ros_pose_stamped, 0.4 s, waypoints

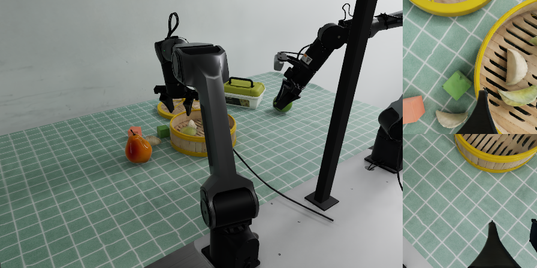R 228 -73 162, 34 34 -88, 69 -72 -1, 37. L 460 127 107, 22 -25 -94, -81 -58 -3, 52. Camera -335 594 511, 72 -50 -47, -57 -82 0
right_pose: {position: {x: 0.2282, y: -0.0733, z: 0.1622}, orientation: {x: -0.899, y: -0.361, z: -0.227, w: 0.097}}
right_gripper: {position: 0.0370}
left_pose: {position: {x: 0.4602, y: 0.1269, z: 0.1074}, orientation: {x: 0.875, y: -0.454, z: 0.157, w: 0.063}}
left_gripper: {position: 0.0525}

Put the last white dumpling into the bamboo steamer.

right_pose: {position: {x: 0.2283, y: -0.0733, z: 0.1623}, orientation: {x: -0.899, y: -0.361, z: -0.227, w: 0.097}}
right_gripper: {position: 0.0372}
left_pose: {position: {x: 0.4694, y: 0.1985, z: 0.1147}, orientation: {x: 0.862, y: -0.477, z: 0.161, w: 0.059}}
left_gripper: {position: 0.0651}
